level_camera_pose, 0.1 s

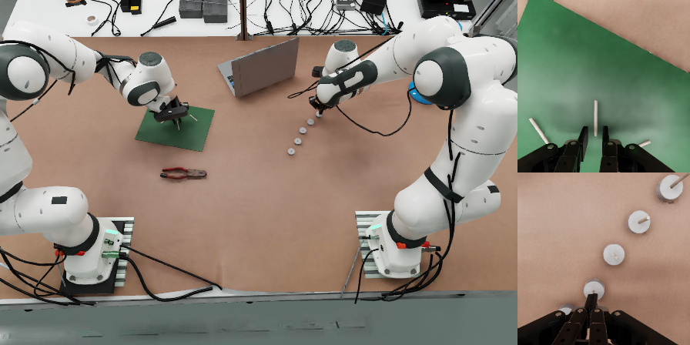R 284 1036 745, 0 100 0, 100 0 1, 3. L -329 1060 709, 1 100 0, -96 0 -27, 22. Camera 1076, 2 91 40, 100 -2 0
R571759436500600500600500501003 L418765427501600500404500473022

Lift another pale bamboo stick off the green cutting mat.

L418765427500600500404500473019
